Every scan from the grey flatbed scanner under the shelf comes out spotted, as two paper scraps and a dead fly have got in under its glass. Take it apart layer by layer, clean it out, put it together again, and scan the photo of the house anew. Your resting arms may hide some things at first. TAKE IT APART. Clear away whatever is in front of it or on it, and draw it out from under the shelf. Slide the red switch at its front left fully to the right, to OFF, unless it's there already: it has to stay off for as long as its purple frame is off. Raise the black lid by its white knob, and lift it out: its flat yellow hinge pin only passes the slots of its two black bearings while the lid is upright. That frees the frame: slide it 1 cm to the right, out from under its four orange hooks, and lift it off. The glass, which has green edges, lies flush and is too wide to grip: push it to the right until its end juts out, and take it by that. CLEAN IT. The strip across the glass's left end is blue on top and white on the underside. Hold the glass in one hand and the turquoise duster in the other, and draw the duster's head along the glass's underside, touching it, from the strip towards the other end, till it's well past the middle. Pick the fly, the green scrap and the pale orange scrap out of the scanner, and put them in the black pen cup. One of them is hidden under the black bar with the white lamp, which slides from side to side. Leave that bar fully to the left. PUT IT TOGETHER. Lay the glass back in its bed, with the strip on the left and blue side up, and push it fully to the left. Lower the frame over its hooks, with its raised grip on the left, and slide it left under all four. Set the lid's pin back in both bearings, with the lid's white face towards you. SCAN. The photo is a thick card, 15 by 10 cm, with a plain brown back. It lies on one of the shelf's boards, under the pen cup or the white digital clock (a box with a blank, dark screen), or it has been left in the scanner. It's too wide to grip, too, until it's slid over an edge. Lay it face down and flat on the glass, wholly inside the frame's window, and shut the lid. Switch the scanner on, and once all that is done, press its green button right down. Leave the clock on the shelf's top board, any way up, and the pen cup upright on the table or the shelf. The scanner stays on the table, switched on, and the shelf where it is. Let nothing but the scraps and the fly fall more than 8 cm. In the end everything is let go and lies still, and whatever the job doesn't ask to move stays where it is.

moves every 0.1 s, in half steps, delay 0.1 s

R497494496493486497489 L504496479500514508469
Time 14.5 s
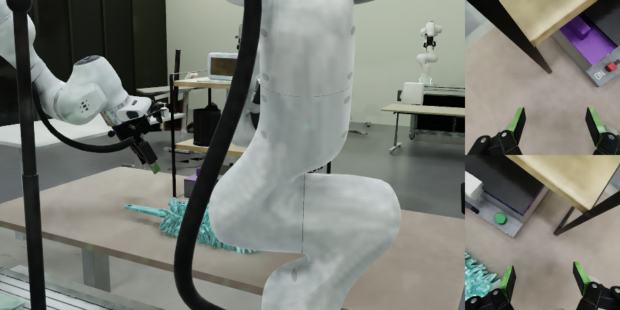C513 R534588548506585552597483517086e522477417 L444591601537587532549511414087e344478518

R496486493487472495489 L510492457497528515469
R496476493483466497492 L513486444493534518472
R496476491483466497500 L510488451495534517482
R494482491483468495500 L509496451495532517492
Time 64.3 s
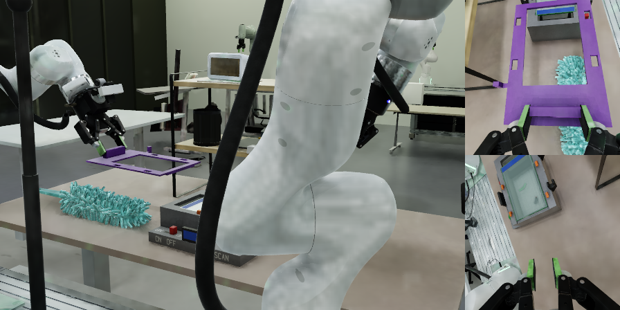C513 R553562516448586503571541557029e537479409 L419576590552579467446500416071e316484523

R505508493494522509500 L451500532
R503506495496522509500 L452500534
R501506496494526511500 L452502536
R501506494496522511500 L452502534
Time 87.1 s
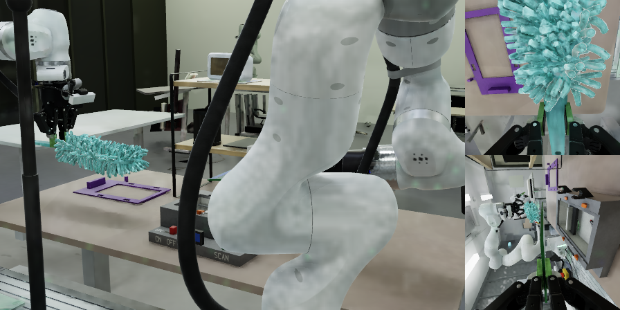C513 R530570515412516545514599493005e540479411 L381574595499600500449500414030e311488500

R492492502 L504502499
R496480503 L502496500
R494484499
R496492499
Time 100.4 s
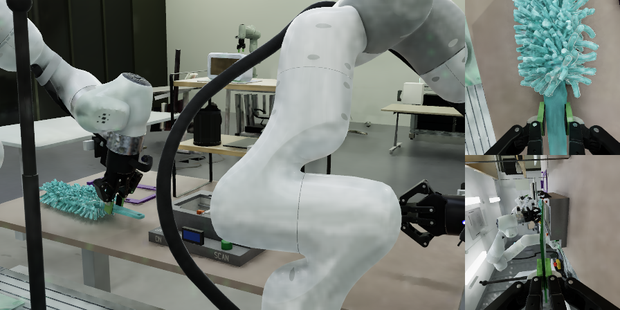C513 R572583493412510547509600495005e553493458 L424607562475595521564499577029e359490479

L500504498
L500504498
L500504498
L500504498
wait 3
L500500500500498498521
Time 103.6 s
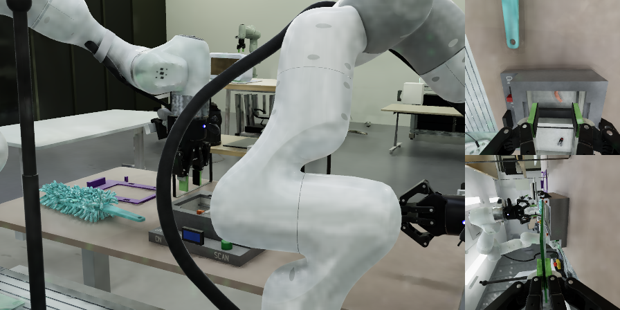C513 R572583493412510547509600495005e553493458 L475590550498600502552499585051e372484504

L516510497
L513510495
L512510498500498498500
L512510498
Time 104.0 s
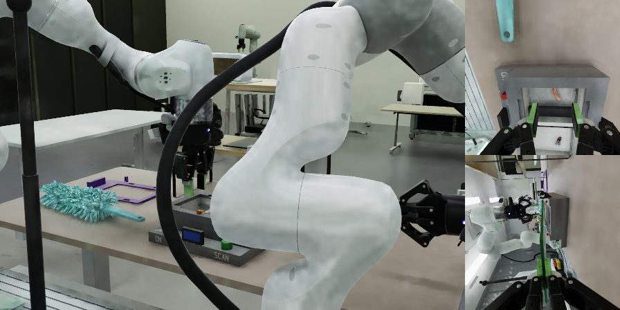C513 R572583493412510547509600495005e553493458 L478592550499600501551499586051e374485505

L512512498
L506508501
L504502501
hold
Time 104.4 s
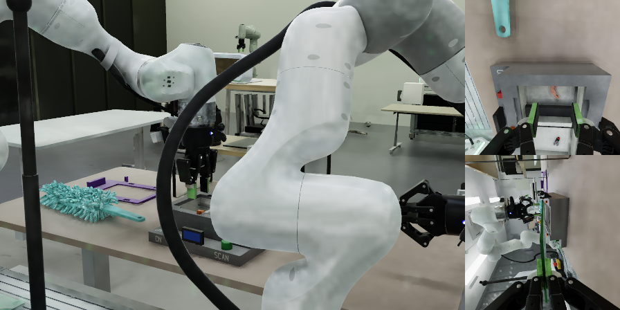C513 R572583493412510547509600495005e553493458 L479593549500600501551499586051e376486504

hold
hold
L498518500498498500477
L498536502498498500477
L498532502500498500480
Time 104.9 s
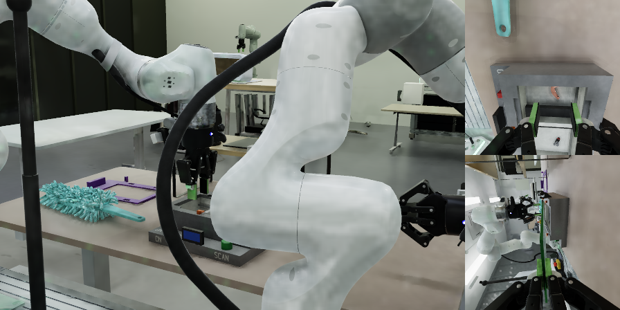C513 R572583493412510547509600495005e553493458 L479596550499600500550501587037e377486503

L502526500502500498491
L502522498
L500530502
L502520502
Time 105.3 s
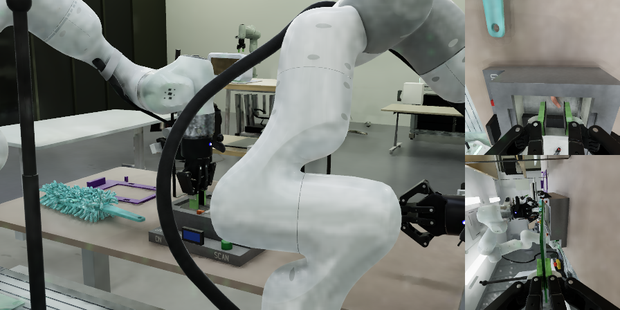C513 R572583493412510547509600495005e553493458 L479602550500600500550500587028e379487502

L504512499
L502512500
L500516502
L500518502
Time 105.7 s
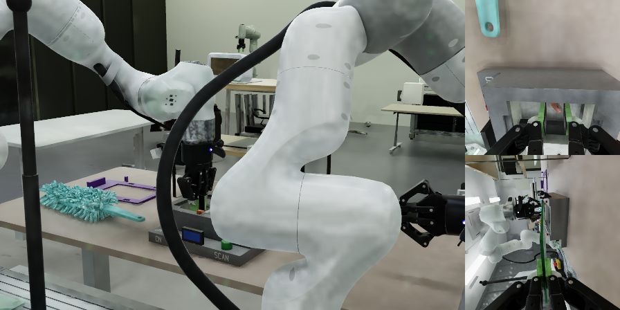C513 R572583493412510547509600495005e553493458 L479604550500600500550500587028e381489501

L502516500
L500516502
L500510500
L500504500
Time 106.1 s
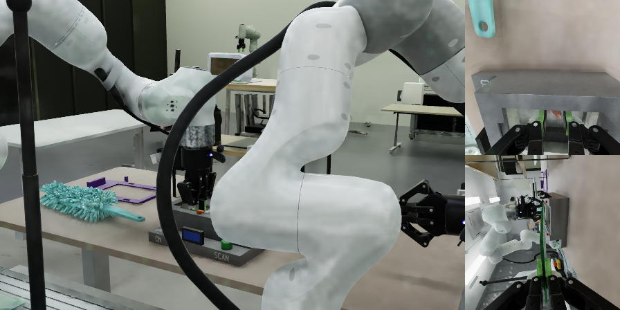C513 R572583493412510547509600495005e553493458 L479607550500600500550500587028e382489500

L502500500
hold
L502502500500500500472
L502502500500500500472
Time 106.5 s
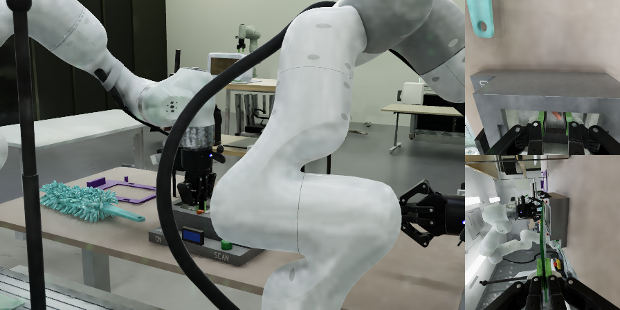C513 R572583493412510547509600495005e553493458 L479607550500600500550500587025e382490500

L500502502500500500474
L500500502500500500483
L500500500500500500484
L500500500500500500484
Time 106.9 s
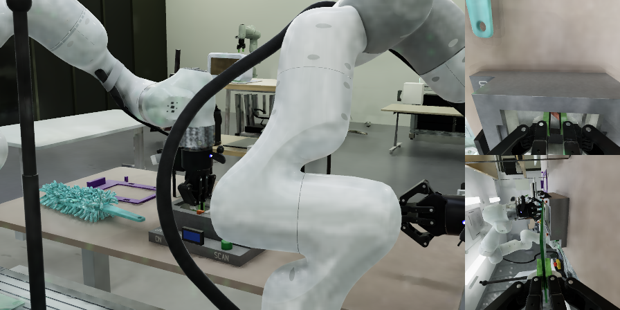C513 R572583493412510547509600495005e553493458 L479607550500600500550500587015e381489500

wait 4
L500466500
L500430500
L497406496
L494410499
L494454499
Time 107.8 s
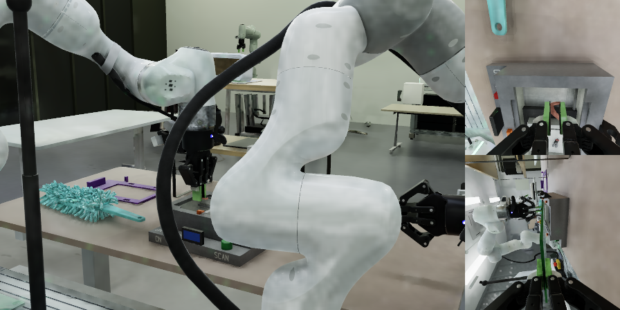C513 R572583493412510547509600495005e553493458 L480591550501600500550499587015e377486502

L495488497
L496508499
hold
hold
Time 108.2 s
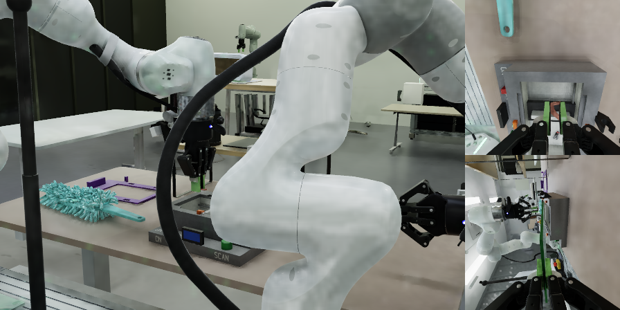C513 R572583493412510547509600495005e553493458 L479590550500600500550500586015e375486502

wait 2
L498486509508510509490
L498470519517522515490
L502458522524526516490
L502462518521526514490
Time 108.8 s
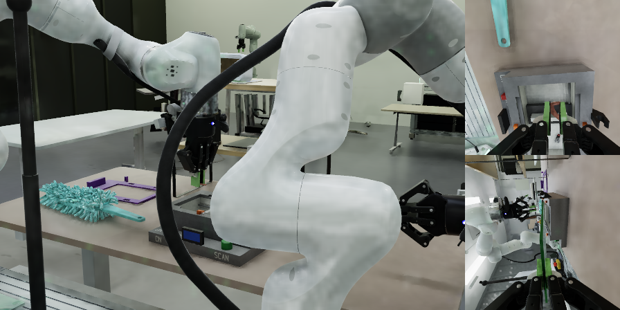C513 R572583493412510547509600495005e553493458 L479585553493599511561495579015e376487499

L496466521520526516490
L497462523522528516490
L500462522522528516490
L500464518521526514490
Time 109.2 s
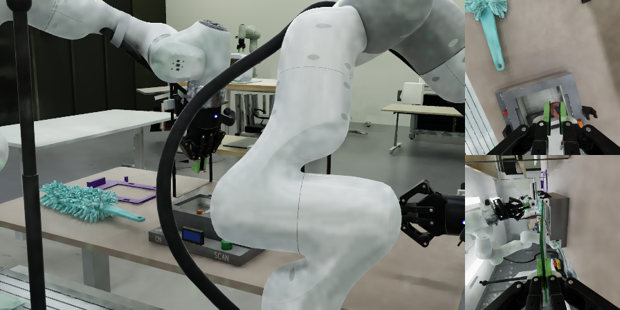C513 R572583493412510547509600495005e553493458 L479577557487595529577492563015e378489495

L498464521521526514490
L498462521521526514490
L497462523521526514490
L497460525521526514490
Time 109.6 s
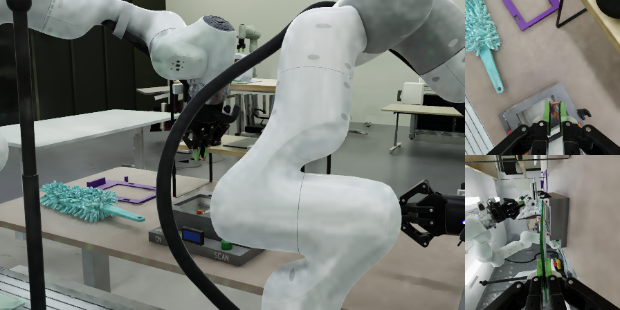C513 R572583493412510547509600495005e553493458 L479570561484587546589492546015e378490490

L497462527523526512490
L498464529525526511490
L498466531524528509490
L497464533524526509490
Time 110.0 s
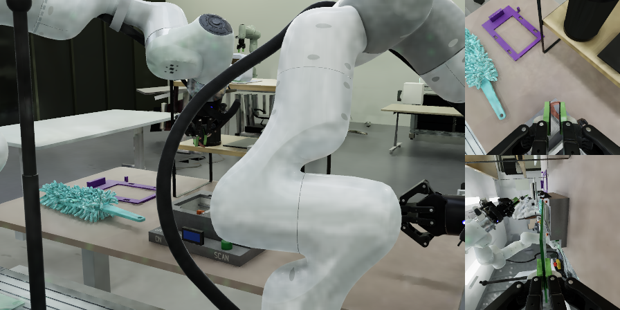C513 R572583493412510547509600495005e553493458 L479562567487576563596494526015e375491485

L495462538524526507490
L496464540526526507490
L494464542526528505490
L493466544527528503490
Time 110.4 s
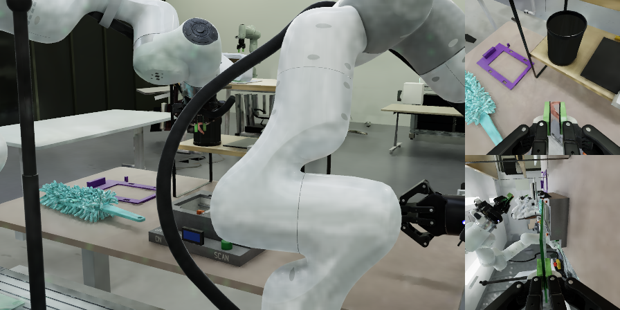C513 R572583493412510547509600495005e553493458 L479554575497562578600497506015e371493480

L492464551527526501490
L492466553526526499490
L493464555526526499490
L493466555528528498490
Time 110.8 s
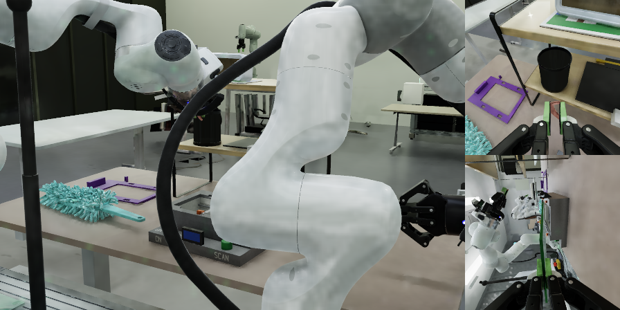C513 R572583493412510547509600495005e553493458 L478547586513546588599498486015e368496474

L496472560526524497490
L499478566522522496490
L502486549514514499490
L508496541506506499490
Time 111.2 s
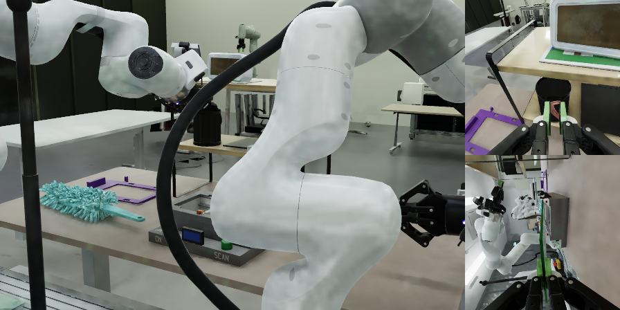C513 R572583493412510547509600495005e553493458 L477542599527532591596500472015e373501470

L513504534
L517506542
L510504529502502500490
L509504516
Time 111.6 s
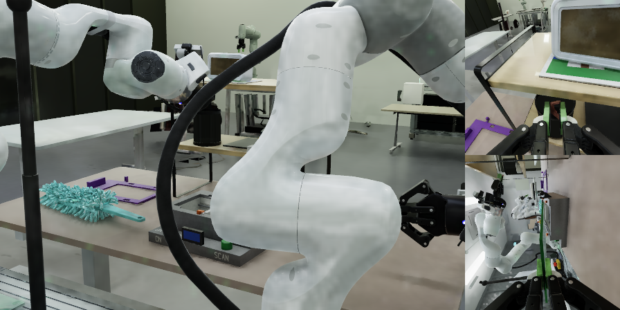C513 R572583493412510547509600495005e553493458 L479543606527531591596501471015e380503472

L507502513
L508504521
L508502521
L507502513
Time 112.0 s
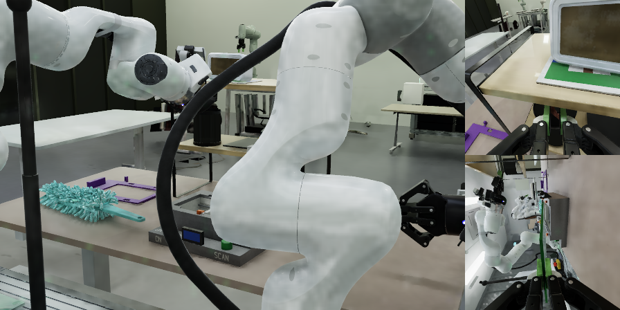C513 R572583493412510547509600495005e553493458 L480544610527531591596501471015e384504474

L506502511
L506502511
L507502515
L504500509
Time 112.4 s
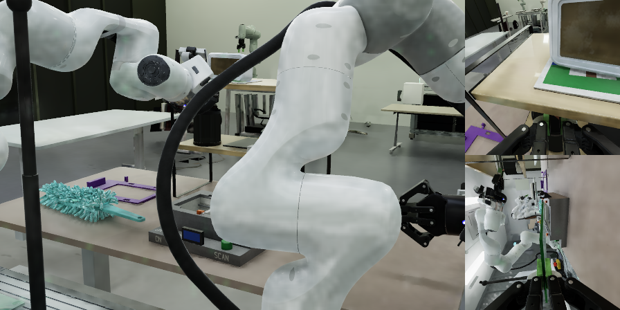C513 R572583493412510547509600495005e553493458 L481545612527531591596501471015e386504475

hold
L502498498
L502498498
hold
hold
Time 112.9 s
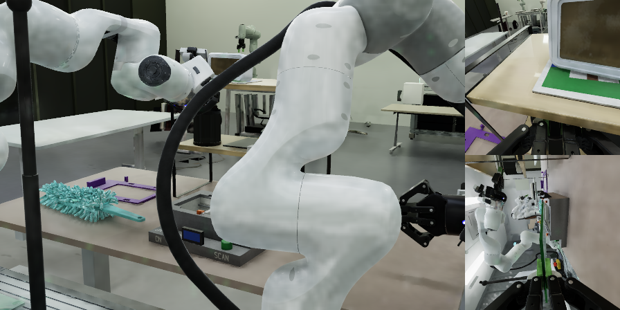C513 R572583493412510547509600495005e553493458 L482545612527531591596501471015e387504476

hold
L500498498500502500519
L500498498500500500519
L498500500500500500519
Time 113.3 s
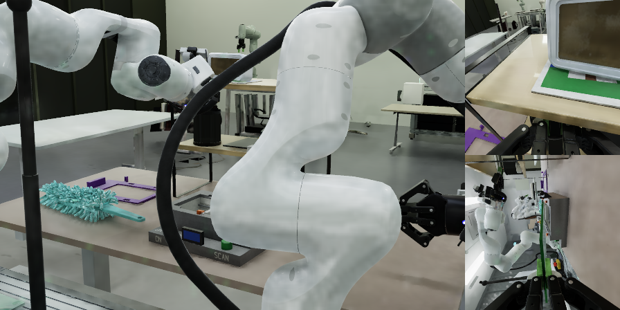C513 R572583493412510547509600495005e553493458 L482545612528530591596501471023e387504476

L498500500498500500511
L490498471
L482494442
L474494424
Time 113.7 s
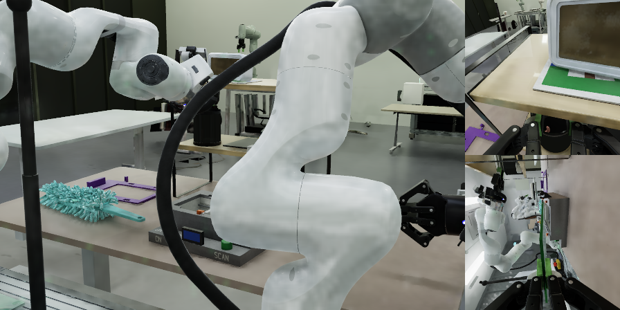C513 R572583493412510547509600495005e553493458 L481544607528531591595500470034e383503474

L481496455
L489506464495500503500
L493514455487502507500
L492516432483502507500
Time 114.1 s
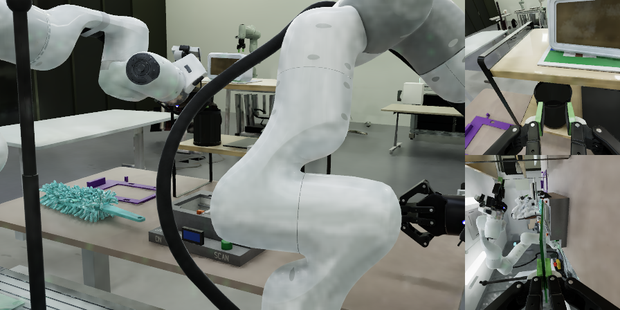C513 R572583493412510547509600495005e553493458 L478545597528535589595501469034e373500470

L495524434476504511500
L505540446470506514500
L512548451463508518500
L514540450465506517500
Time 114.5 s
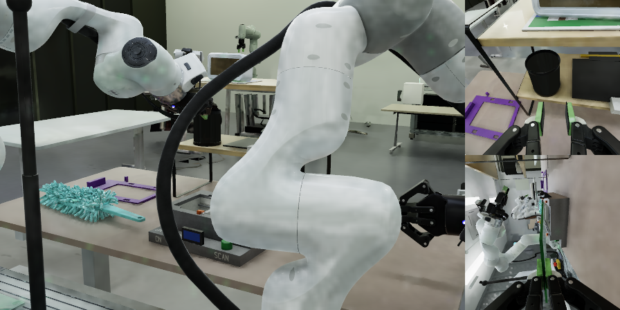C513 R572583493412510547509600495005e553493458 L479553584528554579594503465034e361491479

L515540444467506517500
L513542444467506517500
L514542446464508515500
L514540448464508515500
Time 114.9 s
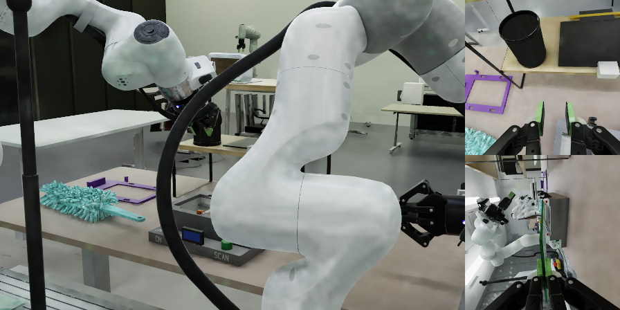C513 R572583493412510547509600495005e553493458 L482561572524575562591505460034e358483493

L514542446466508515500
L513542444467506517500
L513540444467506517500
L516540446465508517500
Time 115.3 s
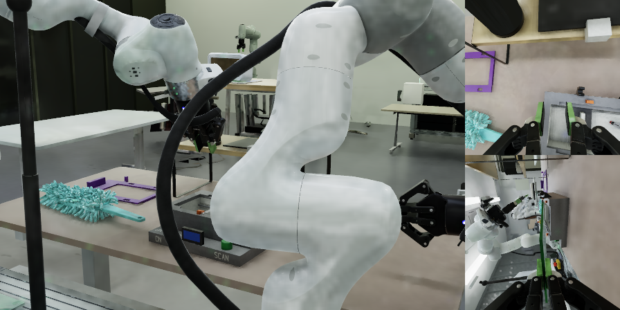C513 R572583493412510547509600495005e553493458 L484570561517590541589505454034e361481507

L516542446464508515500
L515540444464508515500
L516538446466508515500
L514534450470506514500
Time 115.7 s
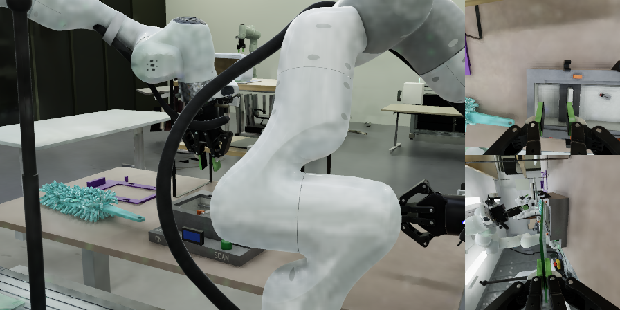C513 R572583493412510547509600495005e553493458 L487579549508598517586502448034e366481522

L510522467480504510500
L506522480489502506500
L503524487495502503500
L503528487493502504500
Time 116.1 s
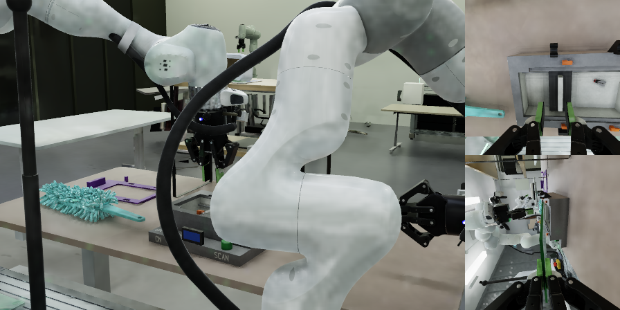C513 R572583493412510547509600495005e553493458 L488585543502600506585501447034e371484532

L505522495494502501500
L505516497496502501500
L505514493496502503500
L505514493
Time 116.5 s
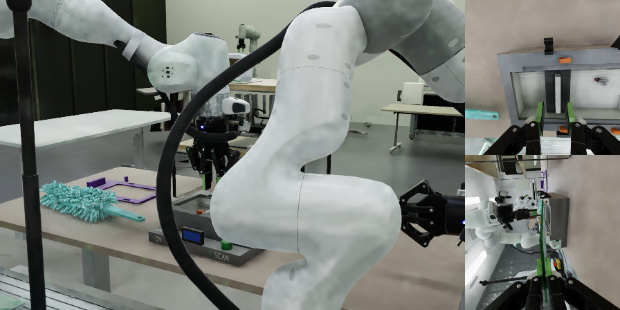C513 R572583493412510547509600495005e553493458 L488589542501600503584501446034e373485536

L505514497496500501500
L503512495496500501500
L501510496
L502506498
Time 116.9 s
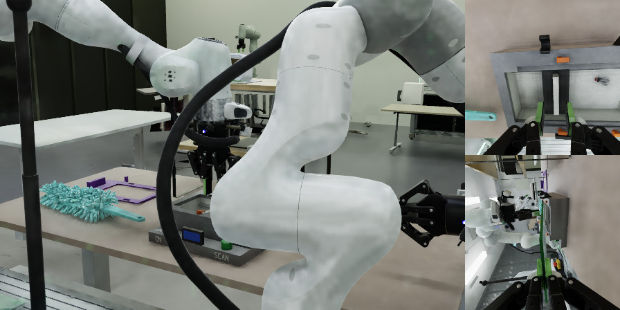C513 R572583493412510547509600495005e553493458 L489591541500600501584500446034e374486538

hold
hold
hold
L504518497498502500490
L507534496498502500490
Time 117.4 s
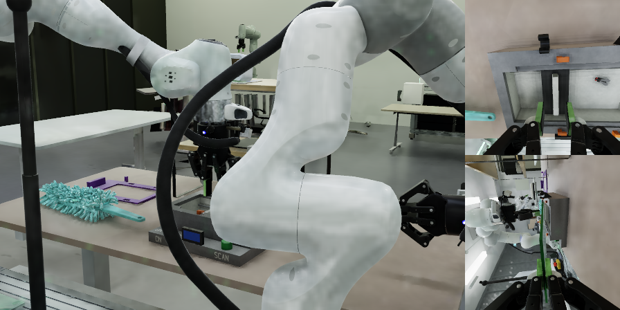C513 R572583493412510547509600495005e553493458 L489592541500600500584500445032e375487539

L506546499498500500492
L502544502
L482524512
L467506521
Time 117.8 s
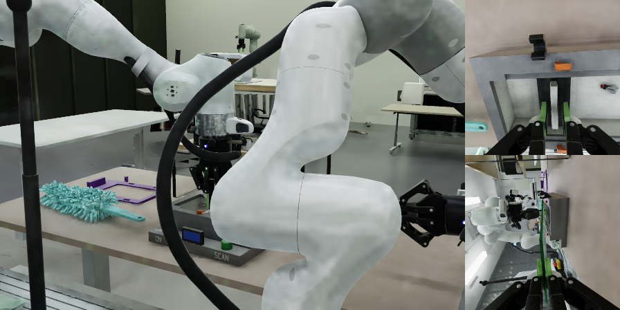C513 R572583493412510547509600495005e553493458 L489600541500600499584500445024e377488541

L455496531
L455496528
L465500517
L472500512
